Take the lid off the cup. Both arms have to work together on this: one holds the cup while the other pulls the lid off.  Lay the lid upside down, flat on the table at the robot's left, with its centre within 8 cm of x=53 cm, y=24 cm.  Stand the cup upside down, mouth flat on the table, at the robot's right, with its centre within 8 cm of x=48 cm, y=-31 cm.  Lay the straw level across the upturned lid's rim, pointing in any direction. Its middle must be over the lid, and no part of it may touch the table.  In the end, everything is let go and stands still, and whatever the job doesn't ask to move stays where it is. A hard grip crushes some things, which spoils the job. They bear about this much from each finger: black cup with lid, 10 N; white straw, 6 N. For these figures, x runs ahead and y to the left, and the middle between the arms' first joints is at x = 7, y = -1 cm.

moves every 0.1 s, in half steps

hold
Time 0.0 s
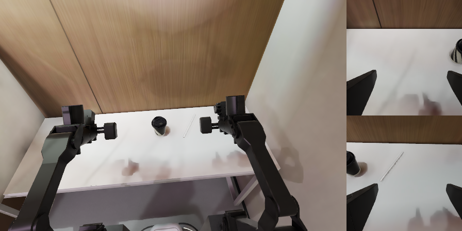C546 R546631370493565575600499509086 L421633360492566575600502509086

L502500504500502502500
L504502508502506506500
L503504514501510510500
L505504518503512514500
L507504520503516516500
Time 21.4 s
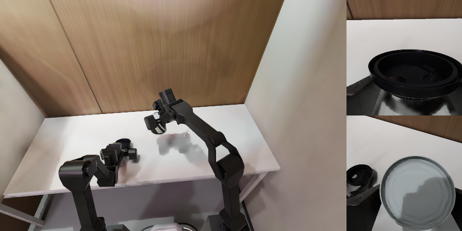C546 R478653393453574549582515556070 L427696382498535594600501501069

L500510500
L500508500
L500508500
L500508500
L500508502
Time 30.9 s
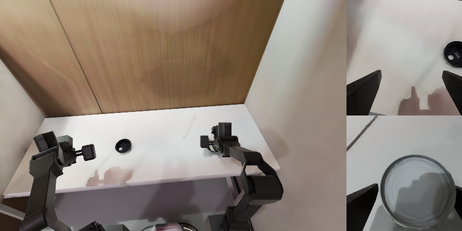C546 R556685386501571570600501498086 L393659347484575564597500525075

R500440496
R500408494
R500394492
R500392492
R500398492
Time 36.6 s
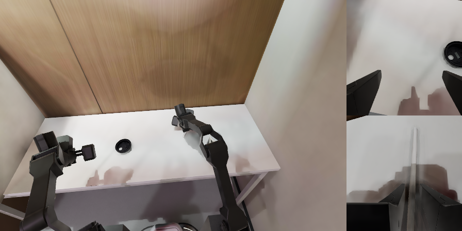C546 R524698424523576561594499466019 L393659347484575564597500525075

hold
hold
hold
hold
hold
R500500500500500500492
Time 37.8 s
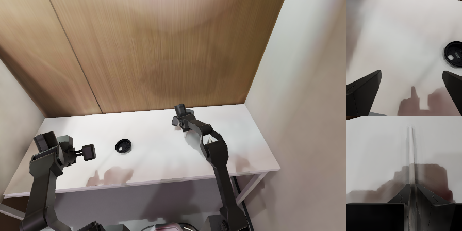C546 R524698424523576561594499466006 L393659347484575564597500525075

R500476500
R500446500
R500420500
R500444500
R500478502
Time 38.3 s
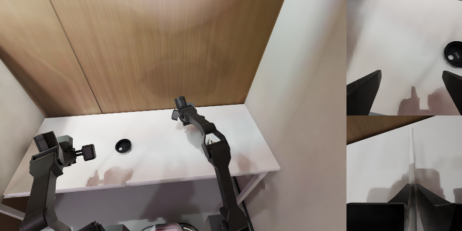C546 R524686424523576561594499466006 L393659347484575564597500525075

hold
hold
hold
hold
R470502498500490500500
R392506492496464500500
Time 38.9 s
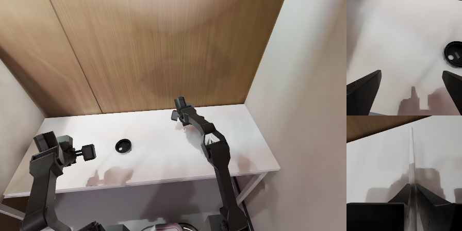C546 R521687424520576562595499470006 L393659347484575564597500525075

R289510475494430502500
R205512441494400502500
R169514395496384502500
R296506423500428500500
R309504400502430500500
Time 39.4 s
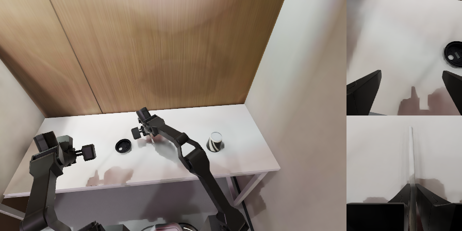C546 R458689407473578556590501543006 L393659347484575564597500525075

R289504365504418502500
R280500339506410504500
R354500374504438504500
R452500459502478500500
R496500500
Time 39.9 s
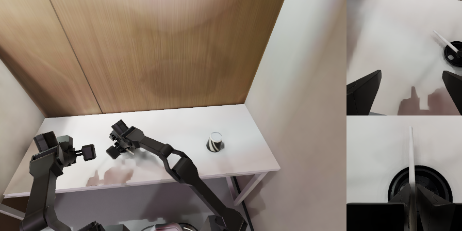C546 R424690382447576538559501580006 L393659347484575564597500525075

hold
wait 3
R502502502
R504506502
R504508502
R504506504
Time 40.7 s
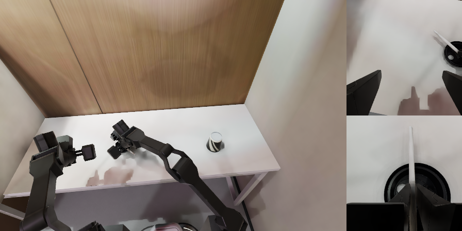C546 R425691382448577538560501580006 L393659347484575564597500525075

R504506504
R504506504
R504508504
R504506504
R502508502
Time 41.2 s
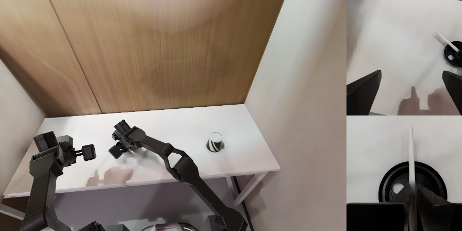C546 R426692383448576538560501580006 L393659347484575564597500525075

R502508500
R500508500
R500510500
R500512500
R500500500
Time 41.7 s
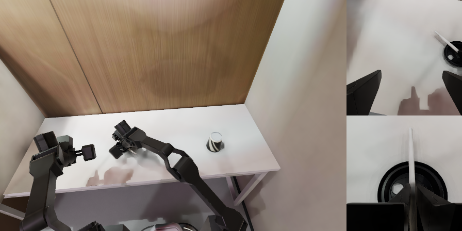C546 R426693384447576539560501580006 L393659347484575564597500525075

R500500500
R500506500
hold
R500502500500500500523
R500502500500500500523
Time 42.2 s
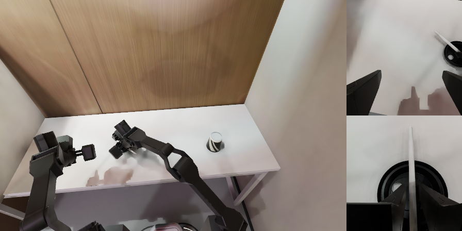C546 R426693384448576538560501580024 L393659347484575564597500525075

R500504500500500500513
hold
hold
hold
hold
R502468498
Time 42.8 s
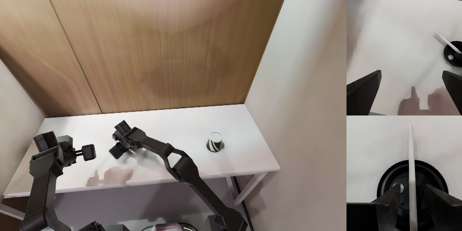C546 R426693384448576538560501580029 L393659347484575564597500525075

R506440496
R510412493500500500530
R515400489500500502530
R517410485500500500540
R517420487502500500525
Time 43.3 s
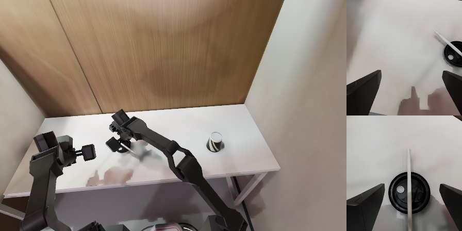C546 R428674382447576538560501580069 L393659347484575564597500525075

R510454493500500500517
R502484498
hold
R498504500
hold
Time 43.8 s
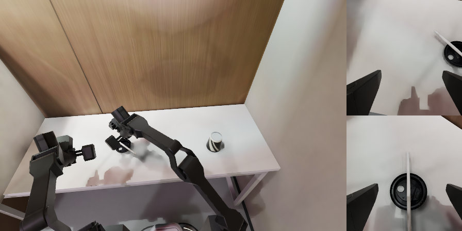C546 R429668381447576539560501580086 L393659347484575564597500525075

hold
hold
hold
hold
hold
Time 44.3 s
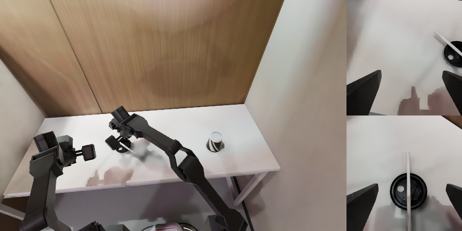C546 R429668381447576539560501580086 L393659347484575564597500525075

hold
hold
hold
hold
hold
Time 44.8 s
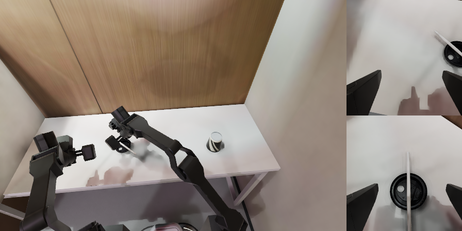C546 R429668381447576538560501580086 L393659347484575564597500525075

done
